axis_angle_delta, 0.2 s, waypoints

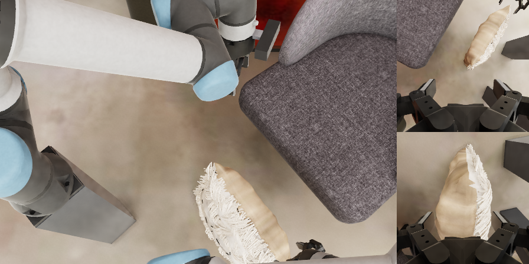R 361 -300 452, -7 36 -93, -98 15 13, 85. L 505 108 828, -6 -21 -98, -91 -39 14, 85. Camera 149 -129 1577, 24 25 -94, 72 -69 0

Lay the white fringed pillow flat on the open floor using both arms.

left position: 1.2 -3.1 -10.7; rotation: -0.55 0.02 -0.84 9.4
